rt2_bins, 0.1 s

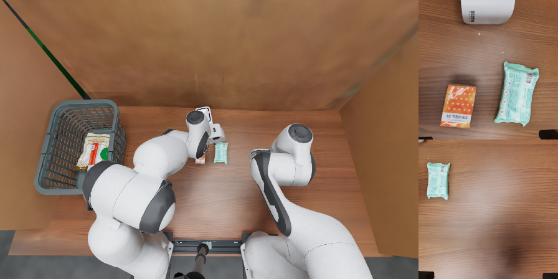R 326 -249 320, -2 2 -100, 0 -100 -2, 78. L 459 19 157, -1 -14 -99, 20 -97 14, 77. Camera 63 11 1179, 38 -1 -92, 2 -100 2

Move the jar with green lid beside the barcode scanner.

0 128 128 128 128 128 128 0 126 146 141 127 130 137 0
